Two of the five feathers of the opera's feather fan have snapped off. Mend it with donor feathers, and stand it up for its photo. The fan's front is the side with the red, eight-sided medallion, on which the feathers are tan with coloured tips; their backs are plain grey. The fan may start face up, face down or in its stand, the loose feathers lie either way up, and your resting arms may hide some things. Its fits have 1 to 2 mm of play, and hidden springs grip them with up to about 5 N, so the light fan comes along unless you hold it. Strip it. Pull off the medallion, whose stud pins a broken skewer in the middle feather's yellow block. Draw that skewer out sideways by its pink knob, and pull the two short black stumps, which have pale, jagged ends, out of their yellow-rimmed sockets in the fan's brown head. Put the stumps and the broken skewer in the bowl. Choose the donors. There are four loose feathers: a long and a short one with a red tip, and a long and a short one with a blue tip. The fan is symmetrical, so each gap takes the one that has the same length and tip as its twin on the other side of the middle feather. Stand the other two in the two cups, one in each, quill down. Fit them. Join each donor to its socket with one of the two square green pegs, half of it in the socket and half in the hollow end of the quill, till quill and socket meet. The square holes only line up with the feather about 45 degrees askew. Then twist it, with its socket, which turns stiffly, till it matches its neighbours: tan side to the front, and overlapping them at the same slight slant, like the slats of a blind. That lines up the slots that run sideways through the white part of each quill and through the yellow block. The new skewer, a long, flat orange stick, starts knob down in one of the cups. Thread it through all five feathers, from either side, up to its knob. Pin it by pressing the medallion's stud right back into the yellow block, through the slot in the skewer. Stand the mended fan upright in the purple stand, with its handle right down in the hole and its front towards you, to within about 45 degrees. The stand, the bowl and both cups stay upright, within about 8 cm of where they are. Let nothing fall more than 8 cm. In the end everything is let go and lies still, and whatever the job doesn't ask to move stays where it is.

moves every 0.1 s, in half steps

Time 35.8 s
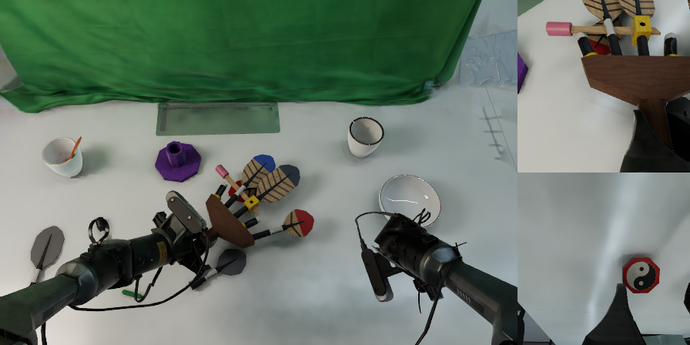C559 R580698313549586514481494598054 L478700327553571546566500425022

R390424516550548565500 L506490501506502505490
R381422520554554574500 L513480501515502511490
R374418528549558581500 L527458490527506523490
R369414534545558586500 L541442478532510531490
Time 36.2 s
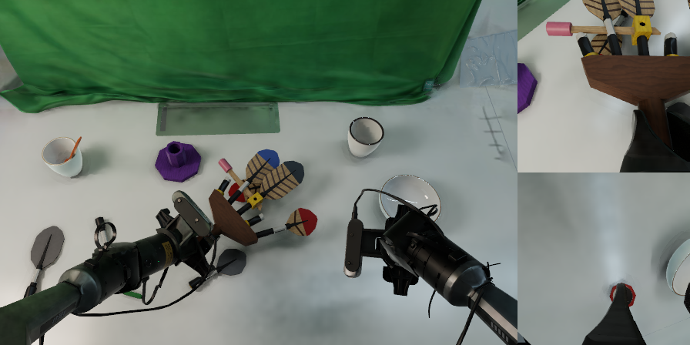C559 R562687315521594528518468593054 L481696327548570552564513424022

R370402536538560589500 L551420448534516540490
R372394535535560591500 L557404426530522545490
R372384535528558596500 L548406417527526547490
R373380536524556597500 L539416414523532552490
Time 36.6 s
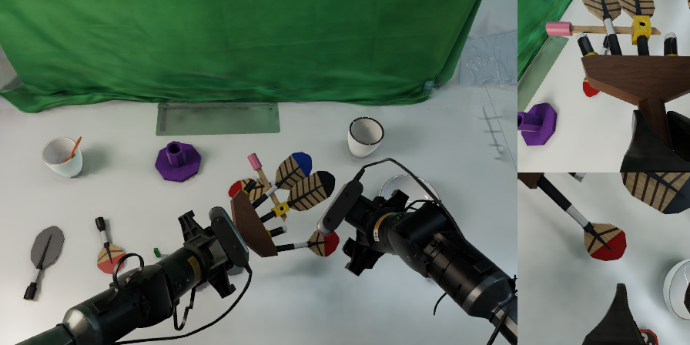C559 R542672320489590543562472573054 L490680316539570560547541422022

R370380543519554600500 L522442429516526543490
R369384549515554601500 L509458448515520534490
R383406554511544589500 L503480473509510518490
R395430557507536574500 L501492487504504509490
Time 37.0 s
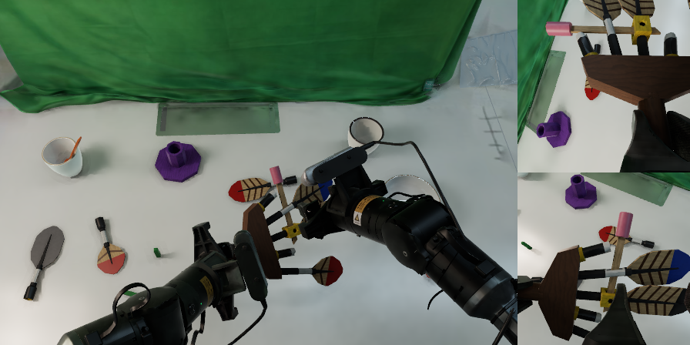C559 R523658327462574556586506550054 L492673308534572561531553421022

R425466553504520546500 L500498497504502505490
R448486548505510526500
R472490533505504511500 L501496502
R484484519506502508500 L503496500
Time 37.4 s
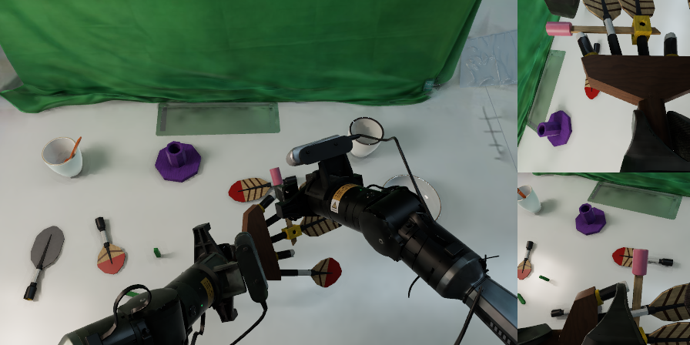C559 R515659333457569558588517544054 L492673308533572561530553421022

R490478510506502508500
R493478510508500507500
R492478509506500505500
R492478509506500505500
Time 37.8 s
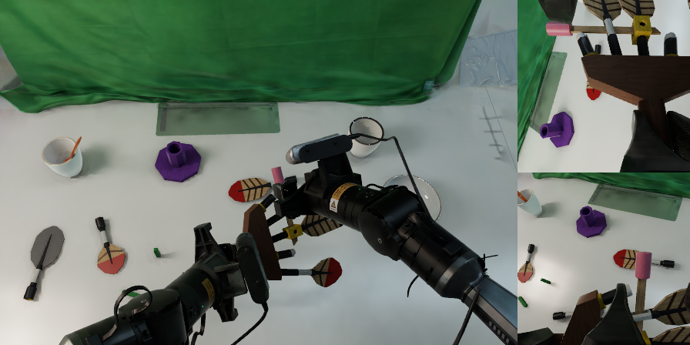C559 R515658333457568559588518544054 L493672308533571562529554421022

R495482506505500504500
R496488505
R498494501
hold
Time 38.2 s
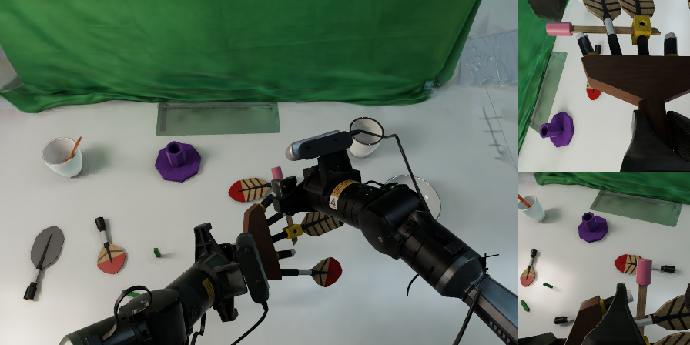C559 R514656334456567560588518544054 L493672308533571562529554421022

hold
hold
R496502508500500503471
R492506516500502503471
R486514532498502504484
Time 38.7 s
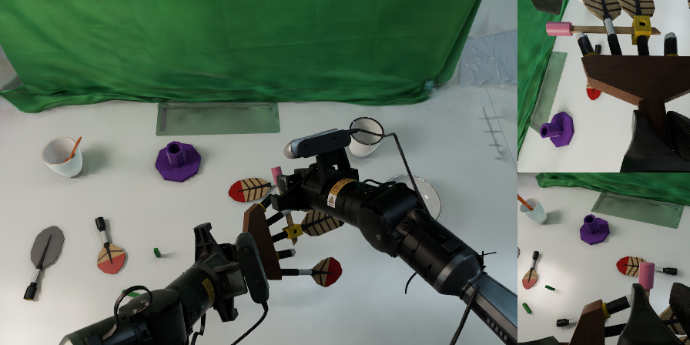C559 R513656335455566560587520544027 L493672308533571562529554421022

R482520543496504505500
R480528544
R480534540
R485530531
